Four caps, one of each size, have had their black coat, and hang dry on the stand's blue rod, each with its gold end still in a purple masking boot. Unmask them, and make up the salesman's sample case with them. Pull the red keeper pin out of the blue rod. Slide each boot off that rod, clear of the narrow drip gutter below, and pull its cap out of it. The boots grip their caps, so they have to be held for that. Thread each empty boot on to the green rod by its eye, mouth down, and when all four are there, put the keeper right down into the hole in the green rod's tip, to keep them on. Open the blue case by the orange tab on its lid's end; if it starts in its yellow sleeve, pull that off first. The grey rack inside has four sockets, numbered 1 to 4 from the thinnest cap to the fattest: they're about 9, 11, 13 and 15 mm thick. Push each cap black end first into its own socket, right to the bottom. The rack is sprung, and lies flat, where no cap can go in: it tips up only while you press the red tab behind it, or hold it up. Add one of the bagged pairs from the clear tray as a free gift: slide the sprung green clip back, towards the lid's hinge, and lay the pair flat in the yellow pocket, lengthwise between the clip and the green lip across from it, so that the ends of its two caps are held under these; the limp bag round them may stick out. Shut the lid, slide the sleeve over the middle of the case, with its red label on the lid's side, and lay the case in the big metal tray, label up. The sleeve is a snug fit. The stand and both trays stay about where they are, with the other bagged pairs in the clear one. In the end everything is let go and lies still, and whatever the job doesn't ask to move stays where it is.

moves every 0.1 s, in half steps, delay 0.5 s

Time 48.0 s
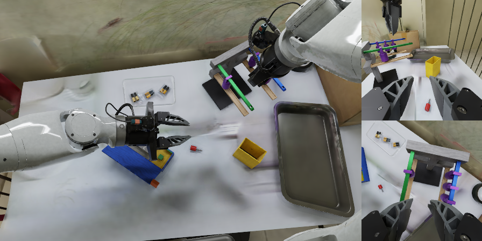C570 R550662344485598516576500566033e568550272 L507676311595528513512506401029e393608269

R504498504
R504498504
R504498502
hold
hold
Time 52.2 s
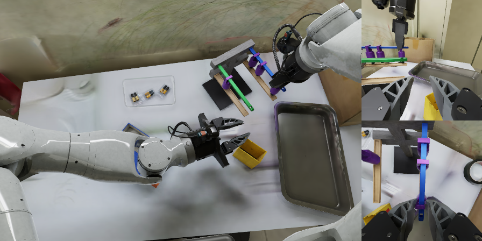C570 R566672343491598515584500554019e573556276 L542677313591520537538496408029e414624283

R498490468
R460484462493502512490
R432480454487502519490
R419478451487500521490
R417478451487500523490
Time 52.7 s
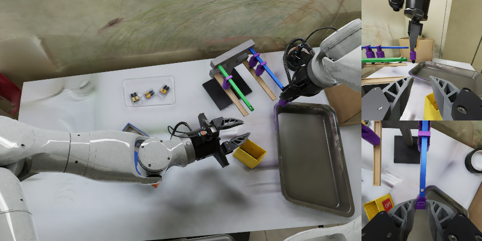C570 R572673335491599514584500554019e576553271 L542677313591520537538496408029e414624283

R434482460491500516490
R450486471498500506490
R473490482
R490494493
hold
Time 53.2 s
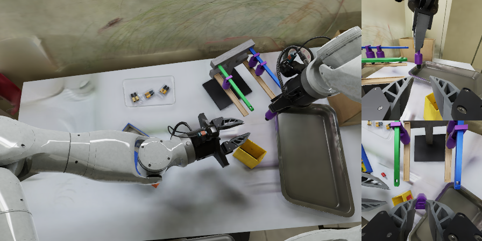C570 R558669323478597506584515552019e577550265 L542677313591520537538496408029e414624283

hold
hold
L510502505
L520504509
L526504509
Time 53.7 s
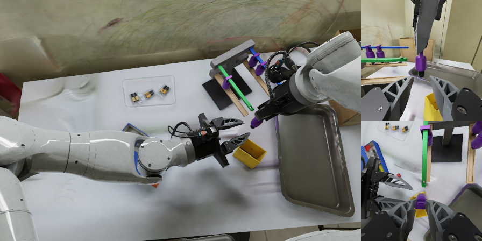C570 R550667318473596504583521552019e576548262 L542677313591520537538496408029e415624283

L526506509
L526506509
L526506509
L516504507500502500471
L506502502500502502471
L500502500500500502484
L500500500500500500488
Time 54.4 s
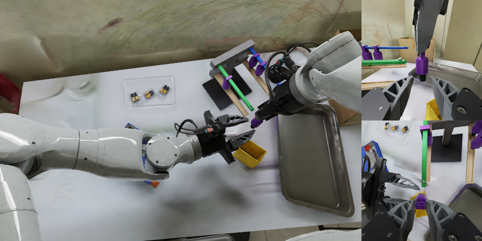C570 R550667318473596504583521552019e576548262 L547678316591520537538496408029e418625285

L502498500500500500488
L502498500500500500488
hold
hold
hold
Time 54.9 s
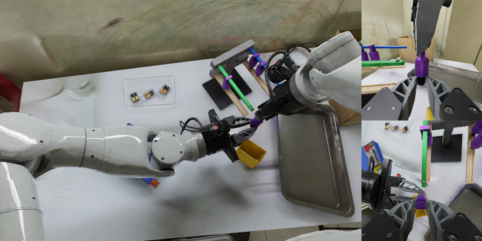C570 R550667318473596504583521552019e576548262 L549679317591521536538496407013e421626285

hold
L498512498
L496524498
L492536496
L492540494
L471522486
L451504477
R500504500502500496490 L435498478500502506490
R500508502504500492490 L435498480497504510490
R496518502511500483490 L431504488497508516490
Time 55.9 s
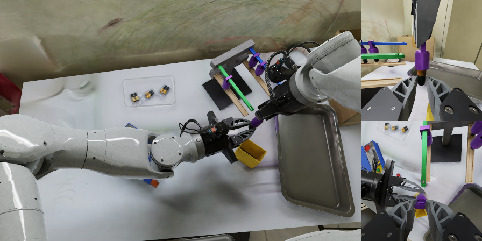C570 R550667318474596504583521552019e576548262 L549683317591520536538496407013e421628285

R494526502515500475490 L430510492495510520490
R490524499511498481490 L428512498497510524490
R488518503507498486490 L428512498497510524490
R489510511502500492490 L428510498495510524490
R485506513 L428512498495510524490
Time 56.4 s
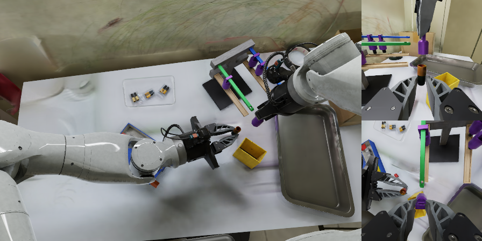C570 R550668319478597507584515552019e574547263 L536685313591525534536497407013e411624281

R493502512 L458504500499506514490
R498500506 L486500501
L500500496
L498502498
L498502498
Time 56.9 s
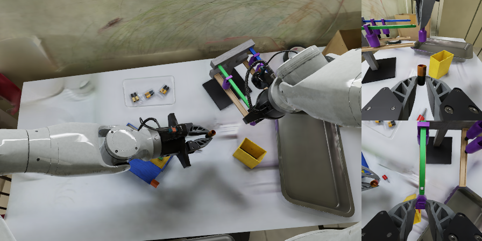C570 R548672321491599514585500553019e567546265 L518688311586545524527499404013e401612276

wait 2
R498500504 L474506497498504508490
R496500506 L454510495495506516490
R496500506 L456506502497504514490
R498500506 L464504500499504510490
R498500508 L468506498497506510490
R496500506 L472506500497504510490
R496502504 L476502505500502508490
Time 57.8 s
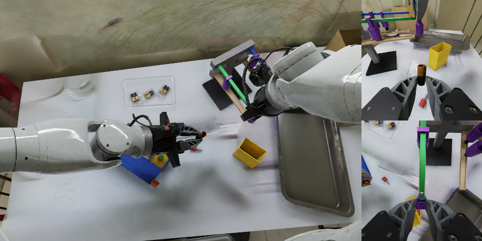C570 R547672322491599514585500553019e566546267 L511690311583552520524500403013e399607274

R498502504 L480502503
R498500504 L486502501500502504490
R498500504 L486504499498502504490
R496500506 L486502501500502506490
R496500508 L484504503
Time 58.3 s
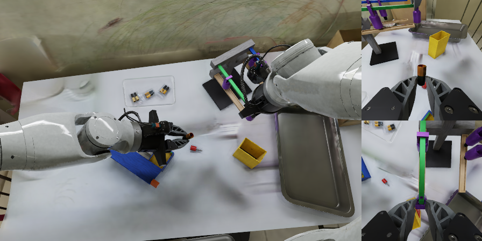C570 R546672324491599514585500553019e565547268 L503691311578560516520500402013e396602272

R496500508 L488502501500502504490
R498500504 L492502500
hold
hold
hold
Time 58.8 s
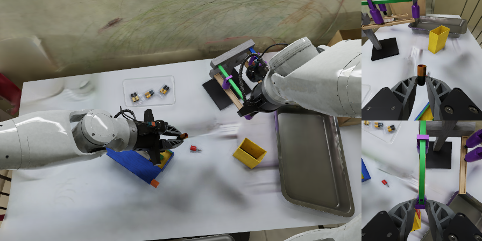C570 R546672325491599514585500553019e565547269 L499692311576563514518500402013e395601271

R491500514
R483500525
R478500533
R478502533
R478502533
R478502533
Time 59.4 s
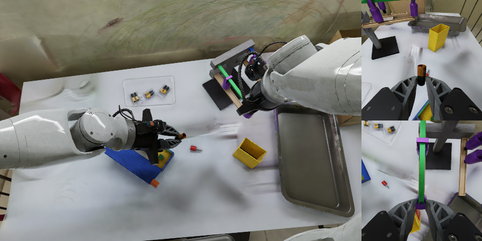C570 R545672326491599514585500553019e564548270 L498692311575564513517500402013e395600270

R480502533
R480502533
R478502533
R478500533
R487500519500500500514
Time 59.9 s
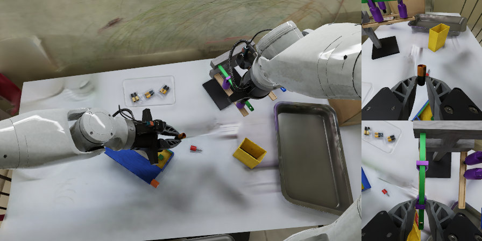C570 R540672334491599514585500552019e561550275 L498692311575564513517500402013e395600270

R496500506500500500512
R500502500500500500510
hold
hold
hold
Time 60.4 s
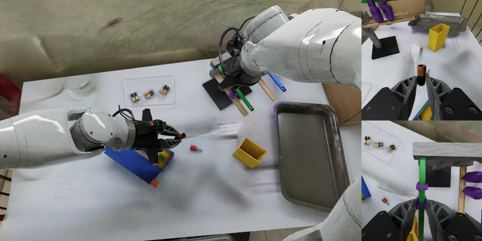C570 R535672342491599514585500553019e557553280 L498692311575564513517500402013e395600270

hold
R498488500
R498478500
R494460496502494502500
R492448492504488502500
R483462481508466502500
R475482473510448505500
R472496462510442507500
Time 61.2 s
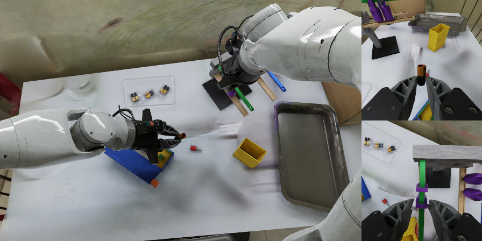C570 R535671342491599514585500552029e557553279 L498692311575564513517500402013e395600270

R474496465512442507500
R472496464512442505500
R472496464510444505500
R472498464512444505500
R472502464514442505500
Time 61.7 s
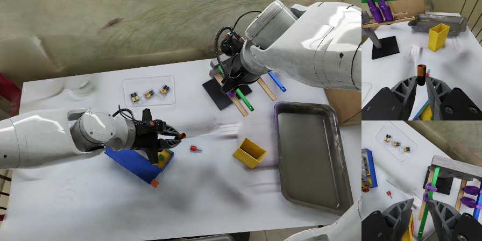C570 R531664339485597517567497575029e561549273 L498692311575564513517500402013e395600270

R472510462516442503500
R472518462518444503500
R472526460520446503500
R472530460520446503500
R470534458520446501500
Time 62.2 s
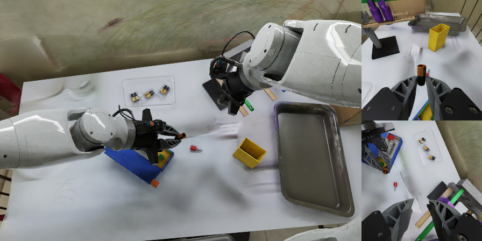C570 R524664331472595517520488597029e567548269 L498692311575564513517500402013e395600270

R470536458520448501500
R470538456520446501500
R472538456520446501500
R472538460516456501500
R472538466512466501500
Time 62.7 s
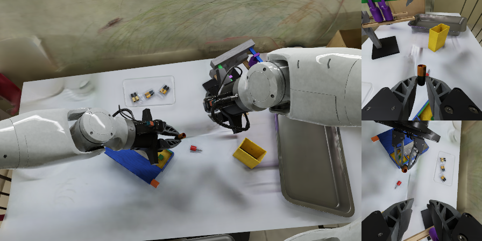C570 R516668323461590518470469590029e568548269 L498692311575564513517500402013e395600270

R471540476506480500500
R471542482500492500500
R483526489
R494510496
hold
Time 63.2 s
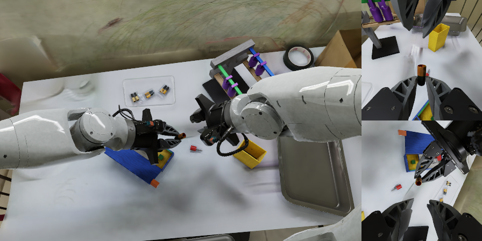C570 R508676315453587516436453561029e566552275 L498692311575564513517500402013e395600270

hold
R494506500
R488514499
R486518495
R486518495
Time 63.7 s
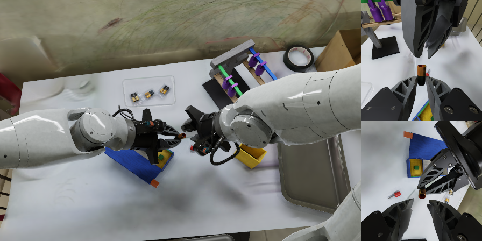C570 R504683312451586514432453556029e563556281 L498692311575564513517500402013e395600270

R486518495
R484520495
R490512495500500500470
R496504498500500500470
R500500500500500500483
R502500498500500500487
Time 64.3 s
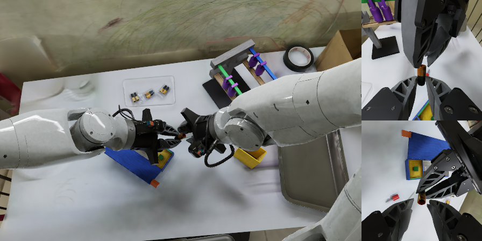C570 R501686312451586514432452556029e561558284 L498692311575564513517500402013e395600270

R502500500500500500487
R500500500500500500487
R500500498
R502500498
R502500500
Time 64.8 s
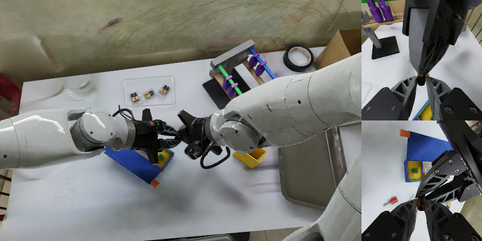C570 R500688311451586514432452556013e559559286 L498692311575564513517500402013e395600270

hold
R500500498 L500500500500500500518
R502500498 L500500500500500500518
R502500500 L500500500500500500515
R502502498
R502502498 L486488497
L474478495
L450468495502508502470
L434466494502518504470
L425488510505536510483
L427514520507550516500
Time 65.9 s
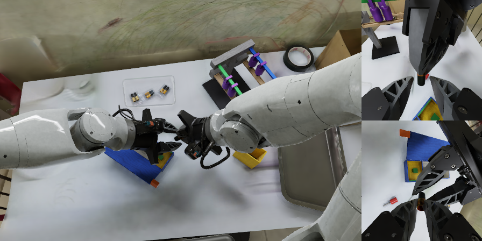C570 R499688311451586514432452556013e559559286 L498691311575564513517500402030e395599270

R492502504500494500490 L426528526507554518500
R484504507500488500490 L428528526507554518500
R463508518500476502490 L427530524507556518500
R451514523498464504490 L429530522507556518500
R442518529498460504490 L431532522507554518500
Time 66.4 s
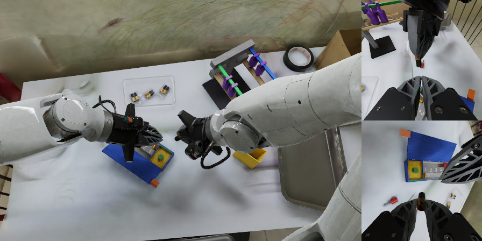C570 R500688311451586514432452556013e559560286 L484687309573568499497502400000e391595265

R440518531500458502490 L433530520505556516500
R436518531500456502490 L447534513503540512500
R436518531498458504490 L465538510504524508500
R438520531498458504490 L480542495500512504500
R438520531500458504490 L490544491
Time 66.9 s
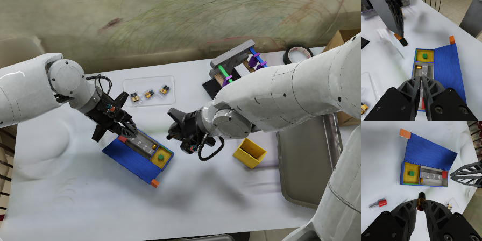C570 R492690314448585503423452542013e555564290 L465694313553579470447503415000e402595275

R440522527500460504490 L496528492
R443522523498464504490 L500510496
R458528506498480502490 L502502500
R468534490500492502490
R485522485
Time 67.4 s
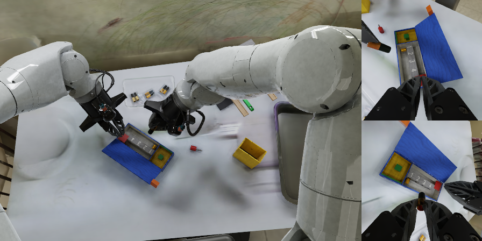C570 R478694320449584481414450510013e544576298 L455702315537584460426500432000e409599282

R492506496
R496498502
R496498502
R496498502
R496498502
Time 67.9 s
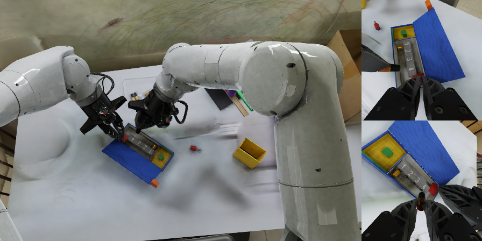C570 R468701322453583470415449493013e536588302 L455705315537584460426500432000e409601282

R496498502
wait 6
R498504496 L498512498
R494506492 L498524498
R494508492 L498526496
R496506492 L498522496
R498506494 L498518498
R498506494 L498518498
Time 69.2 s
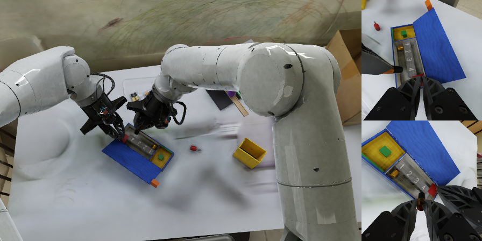C570 R468701322452583470415448493013e535589302 L455705315537584460426500433000e409602282

R498504496 L498510498
L498506500
hold
hold
hold
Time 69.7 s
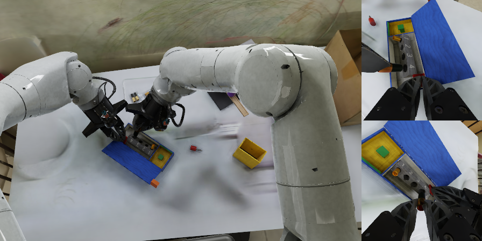C570 R467702321452583470415448492013e535589302 L455710314537584459426500433000e410604283

R498502500500504500490
R496502498
R498504494
R498504496
R498504496
R498504496
R498504496
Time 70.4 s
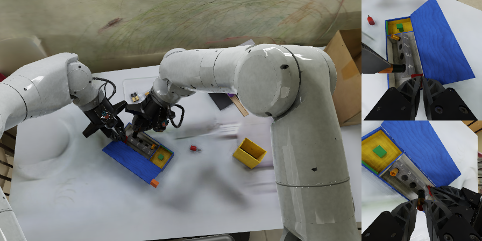C570 R466703321452583471415448494013e535589302 L455711314537584459426500433000e410605283

R498504494
R498504494
R500504494
R500504494
R500504494
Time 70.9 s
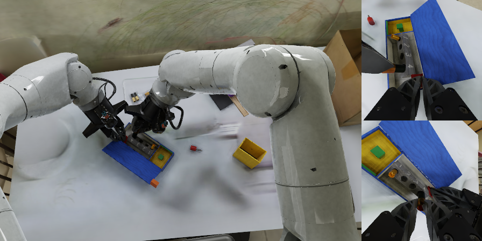C570 R466703320452583471415448494013e534590302 L455711314537584459426500433000e410605283

R500504494
R500504494
R500504494
R500502494
R502500496
R504500494
R504500494
R502500494
R500502494
R500504494
R500504492
R500504492
R500504492
R500504492
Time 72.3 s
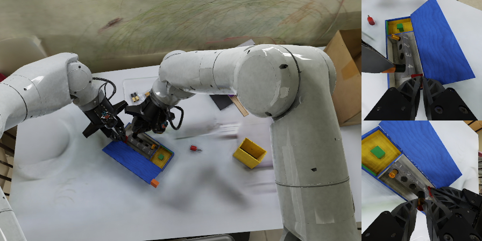C570 R466703320452583471415448494013e534589302 L455711314537584459426500433000e410605283

R500504492
R500504492
R500504492
R500504492
R500504492
R502500494
R506498496
R504498496
R502500494
R502502496
R500502496
R500502494
R500504494
R500504494
R500502494
R500502496
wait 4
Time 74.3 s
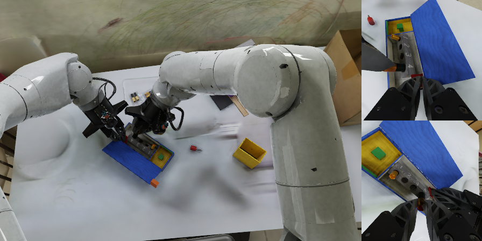C570 R466704320452583471415448494013e534590302 L455711314537584459426500433000e410605283

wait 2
R498504494
R496508492
R496508492
R496508492
R495508490
R497508490
R498504494
R498502496
R500500496
R500500496
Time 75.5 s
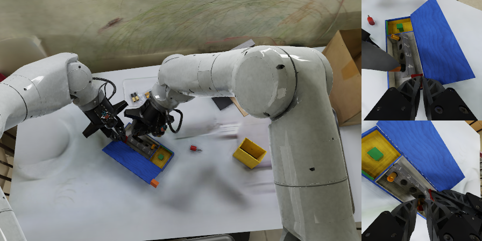C570 R465706319452583471415448494013e534590302 L455711314537584459426500433000e410605283

R500500496
R500500496
R500500496
hold
R500500496500500500514 L498500500
R500500498500500500507 L500498500
R500500500500500500505
R500498508
R503490512
R507484516
R523466523500506498513
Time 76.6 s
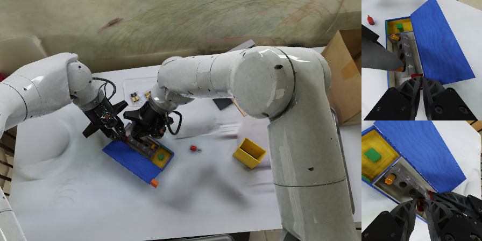C570 R465706317452583471415448494018e533591302 L455711314537584459426500433000e410605283

R537454528498512498513
R565442524494534496508 L498496500
R587436513490554493500 L498490498
R602432506488560491500 L498488498
R600430507488560491500 L498488498
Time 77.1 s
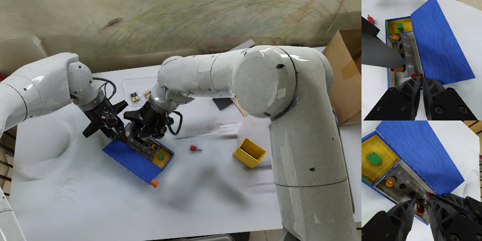C570 R466705317452582470414448495023e535589302 L455711314537584460426500433000e410605283

R598430507486560491500 L498474500
R598430505486560491500 L500458502
R598430507488560491500 L502460504
R598430505488562491500 L502470502
R594432509488562491500 L508474498498494496500
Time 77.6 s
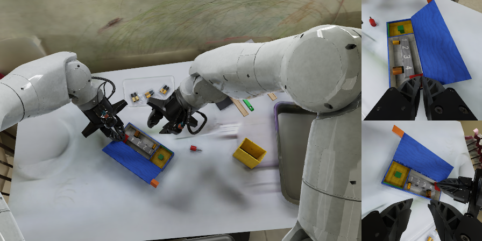C570 R483691318447583481417454532033e548573296 L455709314537584460426500432000e410603282

R590436511488560491500 L516474499494486492500
R577448526490560491500 L534456498487472481500
R564460538490560491500 L548440497483460475500
R552472547488560491500 L554432497482456471500
R545478553486560491500 L560432493482454469500
